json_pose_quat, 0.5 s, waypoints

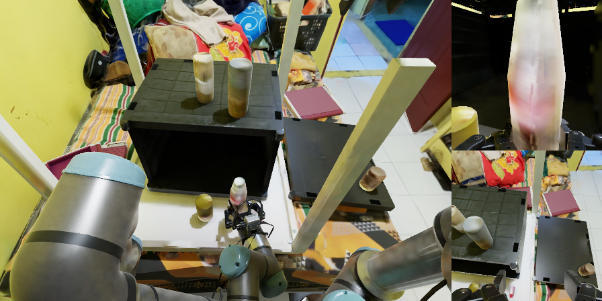R 389 -240 751, 45 -1 -89, 2 -100 2, 73. L 354 -60 117, 92 25 -31, 26 -97 -2, 55. Camera -27 -7 907, 62 -1 -79, -1 -100 1
{"right": {"position": [0.389, -0.240, 0.751], "rotation": [0.006, 0.973, 0.010, 0.230], "gripper": 0.073}, "left": {"position": [0.354, -0.060, 0.117], "rotation": [0.085, -0.802, -0.098, -0.583], "gripper": 0.055}}

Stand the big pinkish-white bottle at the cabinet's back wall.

{"right": {"rotation": [0.007, 0.973, 0.010, 0.229]}, "left": {"position": [0.468, 0.033, 0.153], "rotation": [0.162, -0.822, -0.204, -0.507], "gripper": 0.015}}
